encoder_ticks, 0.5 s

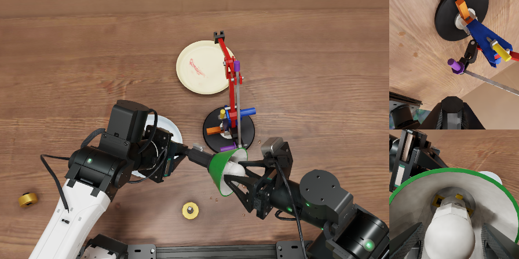R joints 45 35 37 -26 -13 28, 164 -36 268, 48 78 -40, 60 -62 -50, 49. L joints -22 64 55 -49 29 -95, 227 73 217, 25 -62 -74, 83 -25 49, 16. Camera 36 40 917, 32 1 -95, -2 -100 -1
2557,2451,2464,1754,1900,2369,49,1795,2780,2679,1489,2373,966,16

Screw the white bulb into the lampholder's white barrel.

2559,2451,2466,1755,1904,2369,38,1795,2780,2679,1489,2373,966,0
